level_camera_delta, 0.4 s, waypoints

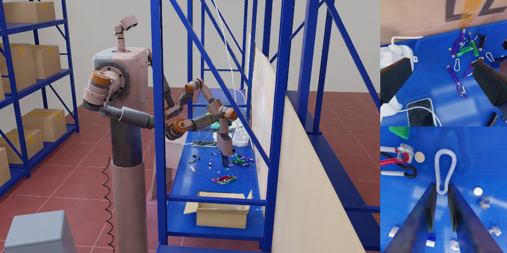R 183 853 1775, 7 100 2, 23 0 -97, 13. L 206 713 1959, 53 82 -22, -36 -1 -93, 78. Camera 867, 0 34 94, 100 0 0

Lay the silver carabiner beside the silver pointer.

R501476499500500500497 L499500500501500499499
